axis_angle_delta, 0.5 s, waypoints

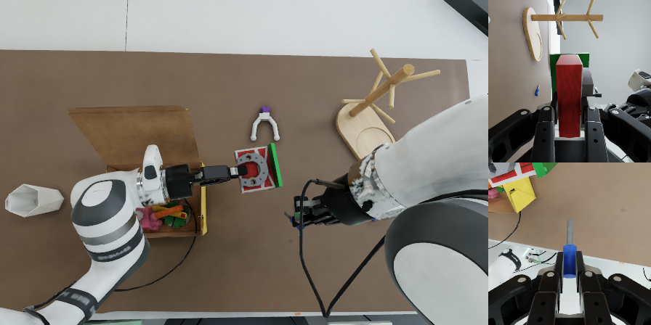R 424 -123 255, -32 38 -87, -14 -92 -36, 15. L 528 -6 190, 18 -98 -7, 2 -7 100, 28. Camera 462 0 751, 15 -2 -99, 1 -100 2

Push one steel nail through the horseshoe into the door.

right position: 6.6 5.6 5.3; rotation: -0.26 0.73 -0.63 24.0; gripper: 0.0
left position: 0.0 0.0 0.0; gripper: 0.0
